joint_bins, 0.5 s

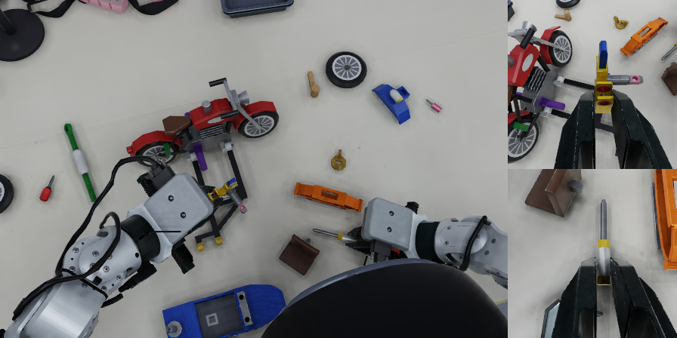R joints 12 -64 18 -36 30 28 22, 174 -118 11, 35 61 -71, 87 -50 0, 10. L joints -27 68 -24 -38 -45 36 -24, 254 54 120, 37 -75 -54, -93 -33 -18, 11. Camera 76 54 684, 33 -10 -94, -28 -96 0

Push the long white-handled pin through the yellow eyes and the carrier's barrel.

133 117 110 111 145 141 126 0 160 141 133 140 156 70 103 0
